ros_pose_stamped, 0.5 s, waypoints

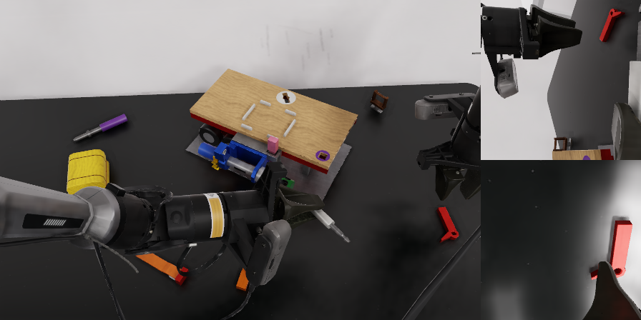R 344 -285 70, -12 0 -99, 8 -100 -1, 31. L 294 -63 109, 26 -92 -30, -28 23 -93, 11. Camera 14 19 567, 62 2 -78, -1 -100 -3
right_pose: {position: {x: 0.3442, y: -0.2847, z: 0.0699}, orientation: {x: -0.997, y: -0.040, z: 0.061, w: 0.003}}
right_gripper: {position: 0.0306}
left_pose: {position: {x: 0.2945, y: -0.0628, z: 0.1091}, orientation: {x: -0.193, y: 0.784, z: -0.589, w: 0.022}}
left_gripper: {position: 0.0115}

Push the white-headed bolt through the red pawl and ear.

right_pose: {position: {x: 0.3460, y: -0.2917, z: 0.0688}, orientation: {x: -0.998, y: -0.033, z: 0.061, w: -0.005}}
right_gripper: {position: 0.0318}
left_pose: {position: {x: 0.2940, y: -0.0631, z: 0.1094}, orientation: {x: -0.192, y: 0.784, z: -0.590, w: 0.020}}
left_gripper: {position: 0.0000}
